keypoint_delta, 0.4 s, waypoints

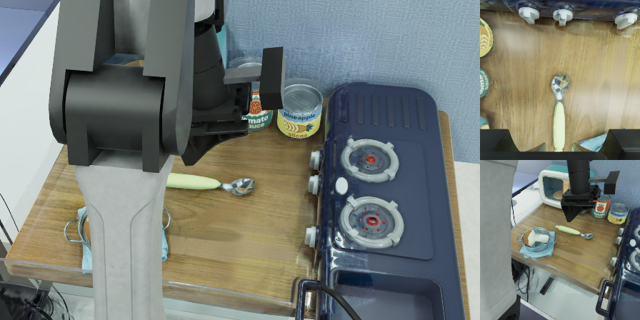R -69 582 570, 17 99 -3, -8 -2 -100, 36. Camera 658, 0 73 69, 100 0 0

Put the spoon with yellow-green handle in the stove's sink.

R506526501500499496501500505
